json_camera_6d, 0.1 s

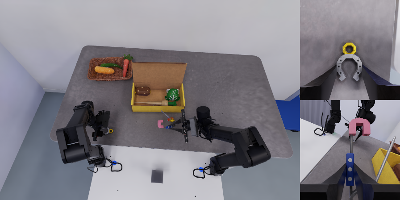R 107 143 906, -98 12 14, -9 -98 19, 14. L -265 175 987, 24 50 83, -5 86 -50, 46. Camera 957, 2 -50 -86
{"right": {"position": [0.107, 0.143, 0.906], "rotation": [-0.159, -0.172, -0.972, -0.088, -0.978, 0.187], "gripper": 0.014}, "left": {"position": [-0.265, 0.175, 0.987], "rotation": [0.970, -0.082, -0.231, -0.047, 0.863, -0.503], "gripper": 0.046}}

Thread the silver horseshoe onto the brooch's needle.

{"right": {"position": [0.107, 0.143, 0.906], "rotation": [-0.159, -0.171, -0.972, -0.088, -0.978, 0.187], "gripper": 0.000}, "left": {"position": [-0.265, 0.177, 0.990], "rotation": [0.970, -0.086, -0.227, -0.041, 0.863, -0.504], "gripper": 0.039}}
